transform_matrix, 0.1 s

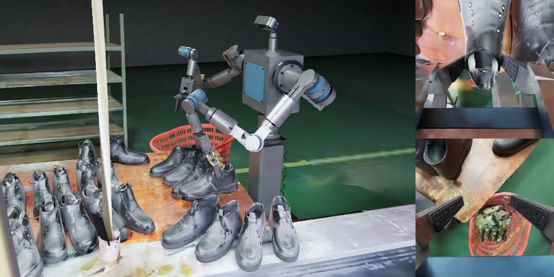R 335 -416 244, 21 3 -98, 57 -81 10, 92. L 370 185 138, -36 -4 -93, 12 -99 0, 64. Camera 956 1671 887, -33 -88 -34, -94 35 0
right matrix: 0.790 0.574 0.215 0.335 0.582 -0.813 0.033 -0.416 0.193 0.099 -0.976 0.244; gripper: 0.092
left matrix: 0.926 0.121 -0.357 0.370 0.113 -0.993 -0.043 0.185 -0.360 -0.001 -0.933 0.138; gripper: 0.064

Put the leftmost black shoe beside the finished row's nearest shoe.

right matrix: 0.789 0.575 0.216 0.335 0.583 -0.812 0.033 -0.415 0.194 0.100 -0.976 0.244
left matrix: 0.927 0.113 -0.357 0.369 0.102 -0.994 -0.050 0.184 -0.361 0.010 -0.933 0.143; gripper: 0.024
